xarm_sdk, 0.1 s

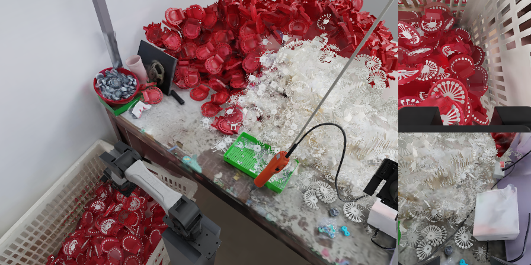R 340 -197 659, 72 2 -69, 3 -100 0, 74. L 46 636 94, 18 37 -91, 98 4 21, 20. Camera -202 7 1302, 49 39 -78, 62 -78 0
right.set_servo_cartesian([339.9, -196.5, 658.6, 179.9, -46.5, 1.7])
right.set_gripper_position(850)
left.set_servo_cartesian([46.2, 636.3, 94.2, 167.3, -21.1, 96.7])
left.set_gripper_position(227)

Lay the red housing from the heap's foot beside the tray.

right.set_servo_cartesian([339.8, -196.5, 658.3, 179.8, -46.4, 1.8])
left.set_servo_cartesian([46.4, 647.1, 106.6, 167.2, -22.7, 96.8])
left.set_gripper_position(232)
